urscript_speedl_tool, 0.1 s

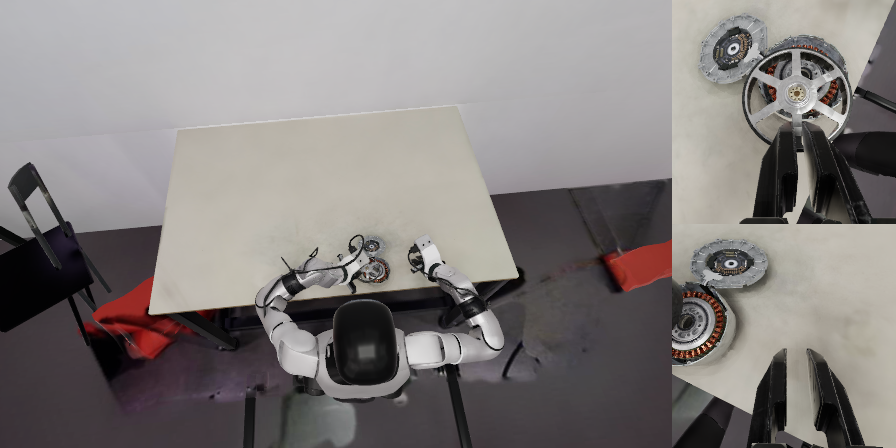R 231 1046 439, -35 69 63, 88 1 48, 16. L 49 1038 395, 53 78 34, 53 1 -85, 7. Camera 1114, -2 88 48, 100 2 0

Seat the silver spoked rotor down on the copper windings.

speedl(in_tool([0.000, 0.000, 0.000, 0.00, 0.00, 0.00]), a=5) # right
rq_move(207) # right
speedl(in_tool([0.035, 0.018, 0.030, -0.03, 0.00, 0.03]), a=5) # left
rq_move(255) # left
